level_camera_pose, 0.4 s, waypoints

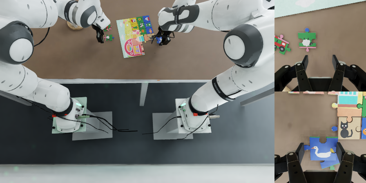R 159 875 668, -27 96 -1, -20 -5 98, 62. L -220 865 675, 0 100 1, 4 1 -100, 62. Camera 913, 1 94 33, 100 -1 0
R540719417473596499480495598062 L445716419500600501504501400062

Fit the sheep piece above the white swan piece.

R539719417474596498480496598052 L445717419500600500504500400062
